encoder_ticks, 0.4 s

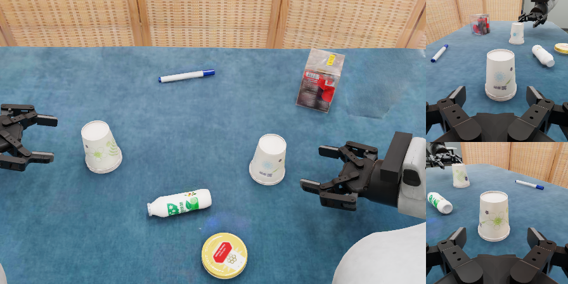R joints -19 18 -12 -158 90 106 139, 361 -230 69, 50 80 -33, 85 -53 1, 85. L joints 16 29 16 -134 -68 96 122, 418 275 74, 18 -92 -34, -98 -18 -2, 85. Camera -67 -28 629, 66 -2 -76, 0 -100 2
1830,2256,1907,254,3073,3252,3626,85,2233,2377,2232,528,1270,3145,3432,85

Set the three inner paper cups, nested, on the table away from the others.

1831,2237,1902,242,3057,3255,3645,85,2240,2375,2231,530,1294,3135,3417,85
